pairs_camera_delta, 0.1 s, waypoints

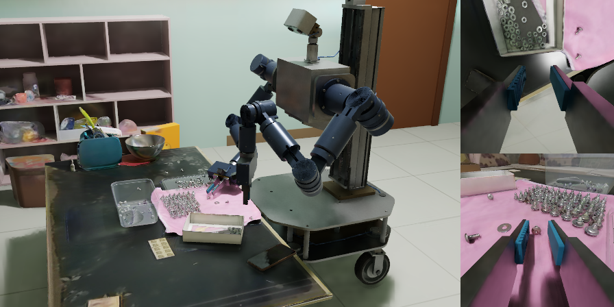R -78 156 1981, -54 58 -61, -81 -19 55, 22. L 56 157 1660, 0 94 34, 21 -33 92, 29. Camera 848, 0 -94 -34

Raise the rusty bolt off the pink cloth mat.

R: position x=+0 y=+0 z=+0 rotation rx=+0.7 ry=+0.1 rz=-0.4 grip=+1 | L: position x=-15 y=+2 z=+21 rotation rx=-0.1 ry=-0.8 rz=+0.1 grip=-1
